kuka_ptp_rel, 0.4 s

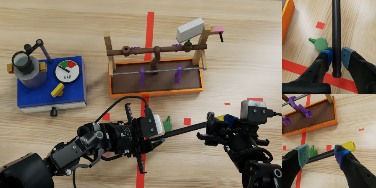R joints -25 37 -4 109 54 -5 -25, 275 -176 150, 74 28 -61, 5 -93 -36, 36. L joints -19 -23 62 73 -19 -24 12, 242 -53 62, 22 -75 -63, -96 -29 0, 14. Camera 54 -15 910, 33 2 -94, 6 -100 0

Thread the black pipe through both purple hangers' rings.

R: PTP_REL {A1 2.55, A2 -4.00, A3 2.57, A4 -2.98, A5 8.23, A6 -0.72, A7 -2.02}
R: GRIP(35.8)
L: PTP_REL {A1 0.98, A2 0.18, A3 -4.30, A4 -1.12, A5 -3.04, A6 3.44, A7 -5.60}
L: GRIP(0.0)
